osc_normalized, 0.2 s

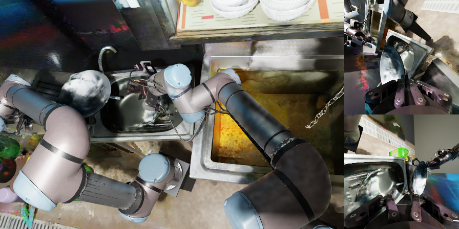R 232 488 196, -15 75 -65, -13 64 76, 50. L 73 787 176, 59 -42 -69, -56 40 -73, 6. Camera 0 1 1023, 23 33 -91, 41 -89 -22

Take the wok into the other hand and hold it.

[-0.004, 0.022, -0.003, 0.007, 0.000, 0.005, -0.15, 0.035, -0.028, -0.013, -0.010, -0.004, -0.042, 0.99]
